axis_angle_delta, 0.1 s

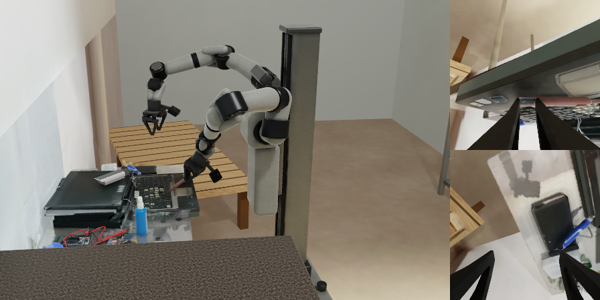R 428 -294 177, 0 0 -100, 42 91 0, 67. L 314 -45 54, 41 -30 -86, 57 82 -2, 16. Base. Camera 458 1825 855, -14 -93 -34, -99 15 0

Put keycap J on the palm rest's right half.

right position: 0.0 0.0 0.0; rotation: 0.32 -0.63 -0.71 0.1; gripper: 6.8
left position: -0.1 -0.2 -0.4; rotation: 0.65 -0.32 -0.69 0.3; gripper: 1.2
base: 0.0 0.0 0.0
